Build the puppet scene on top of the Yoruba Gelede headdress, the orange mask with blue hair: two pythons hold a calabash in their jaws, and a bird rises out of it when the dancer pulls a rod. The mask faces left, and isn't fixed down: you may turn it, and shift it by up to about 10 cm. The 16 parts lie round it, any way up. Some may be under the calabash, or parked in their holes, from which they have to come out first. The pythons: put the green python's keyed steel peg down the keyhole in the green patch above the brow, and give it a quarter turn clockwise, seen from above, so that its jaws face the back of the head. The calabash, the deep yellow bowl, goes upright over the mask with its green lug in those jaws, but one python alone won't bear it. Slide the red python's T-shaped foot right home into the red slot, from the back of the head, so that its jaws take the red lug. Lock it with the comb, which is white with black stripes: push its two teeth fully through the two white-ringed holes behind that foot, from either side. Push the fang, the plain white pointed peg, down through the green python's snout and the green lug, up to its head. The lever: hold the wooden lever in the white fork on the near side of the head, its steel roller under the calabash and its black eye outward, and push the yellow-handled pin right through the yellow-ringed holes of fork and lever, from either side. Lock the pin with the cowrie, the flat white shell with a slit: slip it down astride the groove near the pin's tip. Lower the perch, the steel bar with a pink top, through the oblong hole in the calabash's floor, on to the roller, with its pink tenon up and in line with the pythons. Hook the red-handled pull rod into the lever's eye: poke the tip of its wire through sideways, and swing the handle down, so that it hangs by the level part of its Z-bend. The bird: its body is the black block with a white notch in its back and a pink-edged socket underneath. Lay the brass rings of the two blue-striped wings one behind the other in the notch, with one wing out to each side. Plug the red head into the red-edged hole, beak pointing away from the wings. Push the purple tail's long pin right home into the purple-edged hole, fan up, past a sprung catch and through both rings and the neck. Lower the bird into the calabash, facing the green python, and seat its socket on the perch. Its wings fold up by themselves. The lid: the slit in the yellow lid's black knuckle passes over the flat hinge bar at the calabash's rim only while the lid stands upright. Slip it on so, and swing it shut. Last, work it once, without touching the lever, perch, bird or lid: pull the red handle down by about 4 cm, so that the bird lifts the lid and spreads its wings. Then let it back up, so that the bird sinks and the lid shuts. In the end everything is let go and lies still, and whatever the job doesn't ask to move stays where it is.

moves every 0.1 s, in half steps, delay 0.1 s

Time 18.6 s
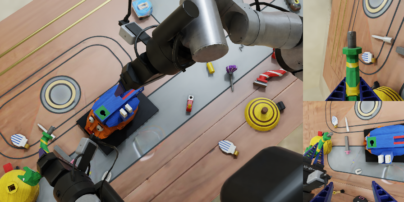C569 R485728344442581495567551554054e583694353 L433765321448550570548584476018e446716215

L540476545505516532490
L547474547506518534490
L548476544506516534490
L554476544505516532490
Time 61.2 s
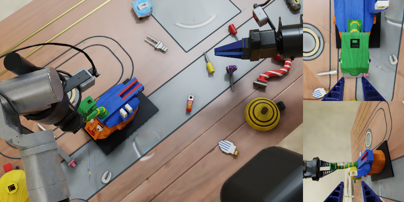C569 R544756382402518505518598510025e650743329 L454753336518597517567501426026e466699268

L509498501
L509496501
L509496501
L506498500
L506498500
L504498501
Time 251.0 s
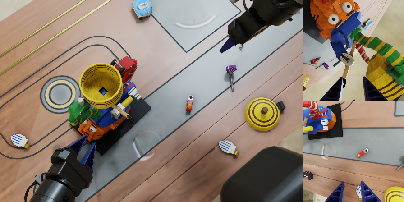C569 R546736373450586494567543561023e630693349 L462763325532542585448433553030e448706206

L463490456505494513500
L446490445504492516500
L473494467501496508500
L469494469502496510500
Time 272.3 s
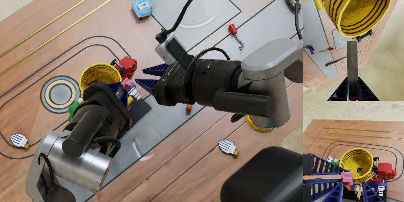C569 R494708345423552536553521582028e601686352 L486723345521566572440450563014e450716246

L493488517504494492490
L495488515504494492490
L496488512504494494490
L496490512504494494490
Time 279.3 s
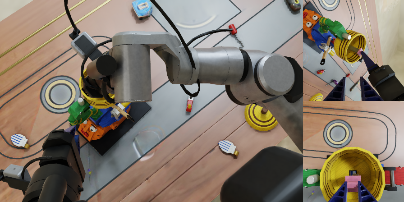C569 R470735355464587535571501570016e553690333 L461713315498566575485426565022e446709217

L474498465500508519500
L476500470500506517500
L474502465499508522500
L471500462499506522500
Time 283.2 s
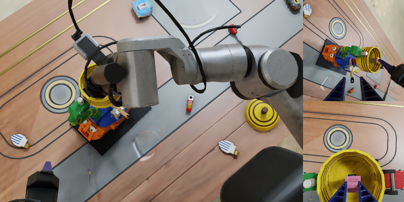C569 R469736356460584538570501571016e556692337 L448712298484563576522427565022e449713200

R501524496
R502528495
R505532496
R505536496
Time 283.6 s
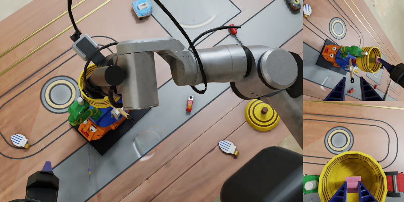C569 R468736356459583538570501572016e556692337 L448712298484563576522427565022e449713200

R507536495496500495490
R509534495495500493490
R511534496495500493490
R511534496495502493490
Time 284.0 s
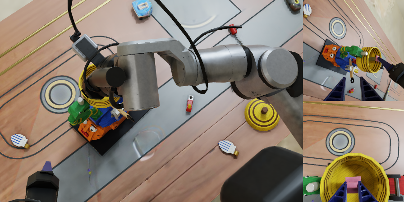C569 R467737356458582538569502572016e556692337 L448712298484563576522427565022e449713200

R513534495495502493490
R513534495495500493490
R511534496495500491490
R511534496495502491490
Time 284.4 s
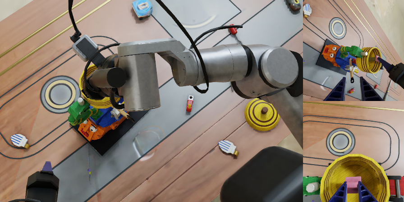C569 R467737357457582538569502572016e556692338 L448712298484563576522427565022e449713200

R512534493495502491490
R512534491495500493490
R512534491495500491490
R512534493495500491490
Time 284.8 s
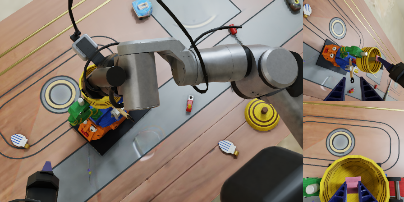C569 R467737357457582538569503572016e556692337 L448712298484563576522427565022e449713200

R512532493495500491490
R514532491495500491490
R514532491495500493490
R514524491495502493490
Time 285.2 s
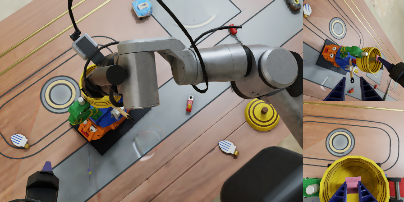C569 R467737357457582538569503572016e556692337 L448712298484563576522427565022e449713200

R512516493495502491490
R512510493495500491490
R510502492497500492490
R508502493
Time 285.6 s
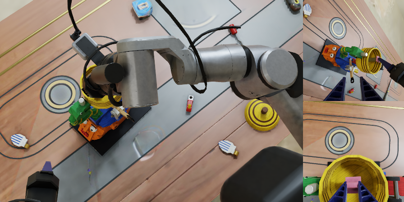C569 R468736357459583537569502572016e556692337 L448712298484563576522427565022e449713200

R504504494
R503504497
R503504497
R503504497
R503504497
R503504497
R503504497
R502504499
R502504499
R502504499
R502504499
R502504499
R504502494504502505490
R505500492508502510490
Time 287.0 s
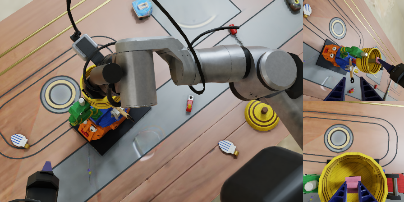C569 R469736356460584538570501571016e556692336 L448712298484563576522427565022e449713200

R502506495506500506490
R499510498
R500514500
R500520500
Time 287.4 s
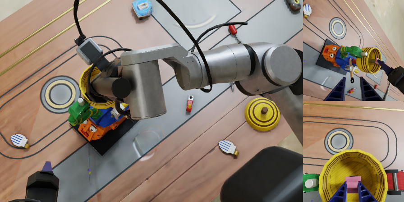C569 R469736355457581541571501571016e558692339 L448712298484563576522427565022e449713200

R502524499
R504528499
R504526499
R504526499e496520506
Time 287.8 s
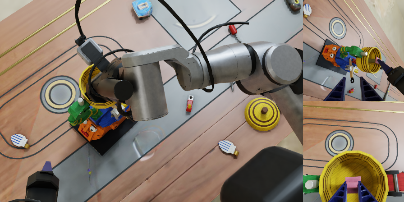C569 R469737355456579542571502571016e559692339 L448712298484563576522427565022e449713200

R506526498e496520506
R507526495496500495490
R507526495496500495490
R505526496496500495490
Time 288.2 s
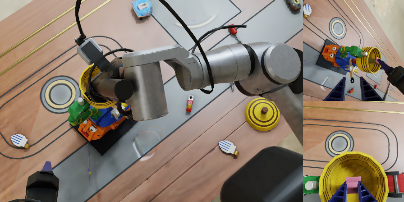C569 R469737356456579542571502571016e558694340 L448712298484563576522427565022e449713200

R505526496496500495490
R505526496496500495490
R507526495496500495490
R507526495496500495490
R507526495496500495490
R507526495496500495490
R507526495496500495490
R505526496496500495490
R504526494496500495490
R505526496496500495490
R506526498496500495490
R506526498496500495490
R508526497496500495490
R509526495496500495490
R508526493496500495490
R506526494496500495490
R504526494496500495490
R504526494496500495490
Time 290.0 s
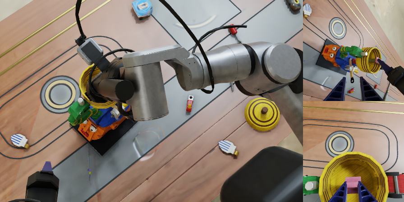C569 R469737356455579542570502571016e558694340 L448712298484563576522427565022e449713200

R505526496496500495490
R505526496496500495490
R507526495496500495490
R507526495496500495490
R507526495496500495490
R507526495496500495490
R507526495496500495490
R505526496496500495490
R505526496496500495490
R507526495496500495490
R507526495496500495490
R507526495496500495490
R507526495496500495490
R507526495496500495490
R504526494495500493490
R502526495495500493490
R505526496496500495490
R507526495496500495490
R509526497496500495490
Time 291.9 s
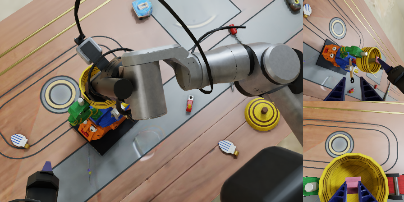C569 R468737356455579542570502571016e558694340 L448712298484563576522427565022e449713200

R511526496496500495490
R511526494496500495490
R509526490496500495490
R507526491495500493490
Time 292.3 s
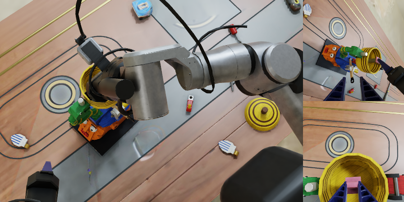C569 R469737356455579542570502571016e559694340 L448712298484563576522427565022e449713200

R503526490495500493490
R505526492495500493490
R508526493496500495490
R508526493496500495490
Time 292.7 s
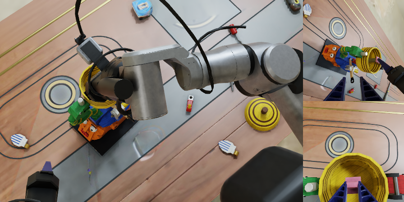C569 R468737356455579542571502571016e558694340 L448712298484563576522427565022e449713200

R508526493496500495490
R506526494495498493490
R506526494495498493490
R508526493496500495490
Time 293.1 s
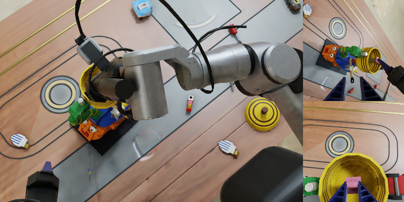C569 R469737356455579542570502571016e558694340 L448712298484563576522427565022e449713200

R508526493496500495490
R508526493496500495490
R506526494495500493490
R506526494495500493490
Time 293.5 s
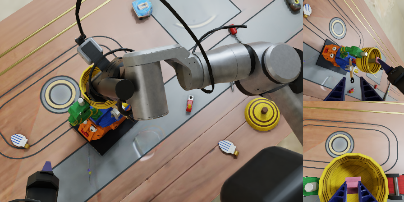C569 R469737356455579542570502571016e559694340 L448712298484563576522427565022e449713200

R508526493496500495490
R508526493496500495490
R508526493496500495490
R506526494495500493490
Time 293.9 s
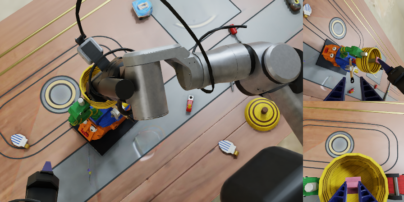C569 R469737356455579542571502571016e559694340 L448712298484563576522427565022e449713200

R506526494495500493490
R508526493495500493490
R508526493498500494490
R508526493498500494490
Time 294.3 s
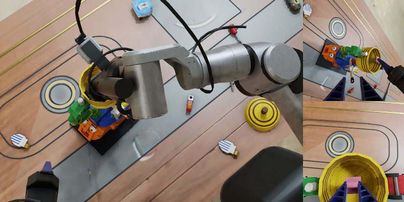C569 R468737356455579542571502571016e558694340 L448712298484563576522427565022e449713200

R508526493496498495490
R508526493495500493490
R508526493495500493490
R508526493495500493490
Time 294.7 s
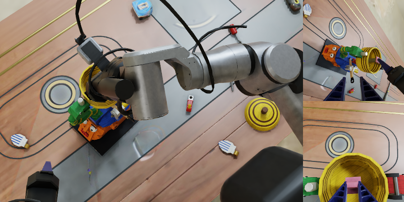C569 R469737356455579542571502571016e559694340 L448712298484563576522427565022e449713200

R508526493495500493490
R508526493496500495490
R508526493496500495490
R508526493496500495490
R506526494495500493490
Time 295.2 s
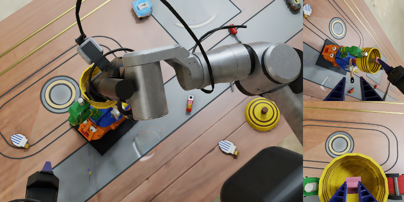C569 R469737356455579542571502571016e559694340 L448712298484563576522427565022e449713200

R506526494495498493490
R508518493495498493490
R508510493496500495490
R508502493496502495490
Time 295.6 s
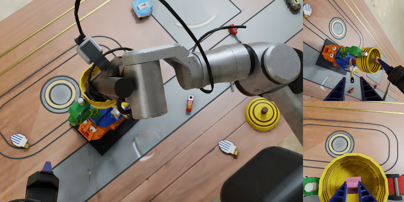C569 R469737356455579541570502571016e558694340 L448712298484563576522427565022e449713200

R506494494
R502496495
R499496498
R497496499
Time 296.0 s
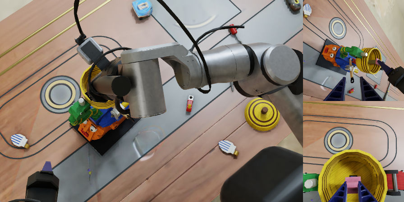C569 R470737355458581540571502571016e558693339 L448712298484563576522427565022e449713200

R497496499
R498496501
R498496501
R498496501
R498496501
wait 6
R496502501499500498490
R494504502496502495490
R496510499
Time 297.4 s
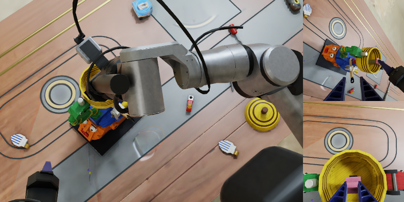C569 R469736355459582540571501571016e557693338 L448712298484563576522427565022e449713200

R501512502
R501514502
R503518501
R502522499
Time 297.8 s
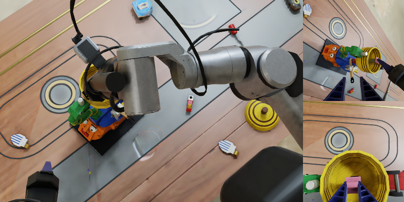C569 R469737355459582540571502570016e556693337 L448712298484563576522427565022e449713200

R504526499
R504526499
R506524498
R508524497
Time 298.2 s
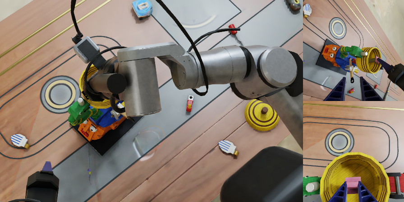C569 R468737356458581540571502570016e556693338 L448712298484563576522427565022e449713200

R508524497
R508524497
R508524497
R508524497
R508524497
R508524497
R508524497
R508524497
R508524497
R508524497
R505524496
R505524496
R506524498
R506524498
R508524497
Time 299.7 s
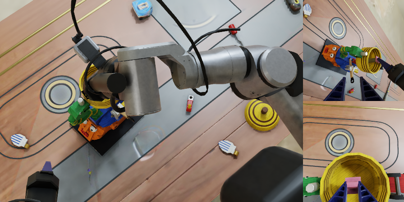C569 R468737356458581540571502570016e556693338 L448712298484563576522427565022e449713200

R509524497
R509524495
R509524495
R507524495
R506524494
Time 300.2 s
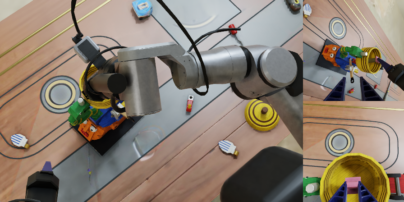C569 R468737356458581540571502570016e556693338 L448712298484563576522427565022e449713200

R507524495
R507524495
R507524495
R507524495
R507524495
R507524495
R507524495
R507524495
R507524495
R507524495
R507524495
R507524495
R507524495
R507524495
R507524495
R504524494
R504524494
R505524496
R506524498
R509524497
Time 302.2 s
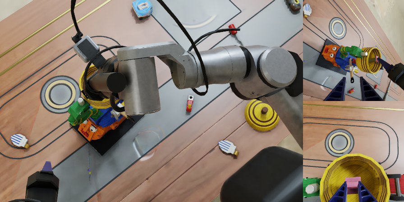C569 R468737356458581540571502570016e556693338 L448712298484563576522427565022e449713200

R511524496
R512524493
R512524491
R507524491498500494490
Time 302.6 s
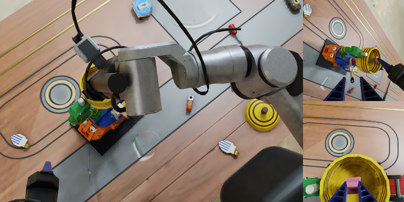C569 R468737356457581540571502570016e556693338 L448712298484563576522427565022e449713200

R504524492498500494490
R504524494498500494490
R507524495498500494490
R507524495498500494490
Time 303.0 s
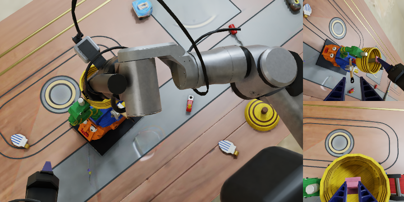C569 R468737356458581541572502570016e556693338 L448712298484563576522427565022e449713200

R507524495498500494490
R507524495498500494490
R509524495498500494490
R509524495498500494490
R509524495498500494490
R507524495496500495490
R507524495496500495490
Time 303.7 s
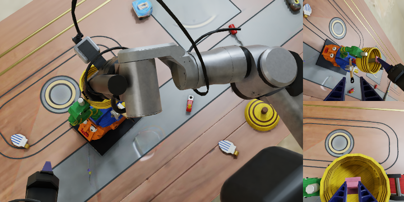C569 R468737356457581541571502570016e556693338 L448712298484563576522427565022e449713200

R507524495496500495490
R509524495497500492490
R509524495497500492490
R509524495498500494490
R509524495496500495490
R509524495496500495490
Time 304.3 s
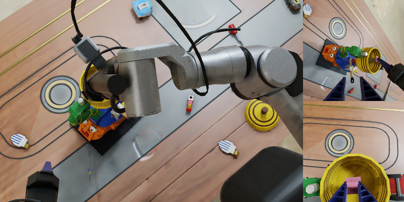C569 R468737356458581541571502570016e556693338 L448712298484563576522427565022e449713200

R509524495496500495490
R509524495496500495490
R509524495496500495490
R507524495496500495490
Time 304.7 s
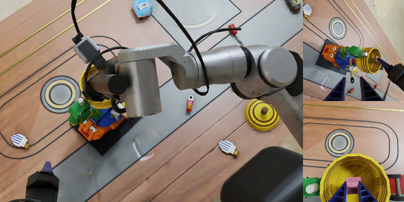C569 R468737356457581541571502570016e556693338 L448712298484563576522427565022e449713200

R507516495496500495490
R509508495496500495490
R509500495498500494490
R505492496
